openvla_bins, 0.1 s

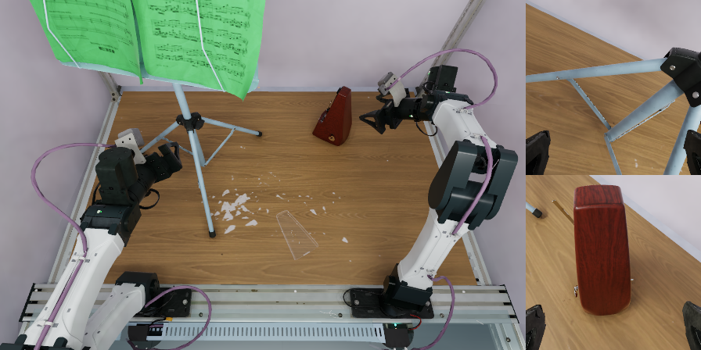R 317 -195 888, -63 -19 76, 63 -69 35, 89. L -255 -55 759, 12 -58 81, 89 -30 -35, 89. Camera 847, 0 -50 -86

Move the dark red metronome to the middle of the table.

128 126 129 126 127 124 255 128 128 128 128 128 128 255
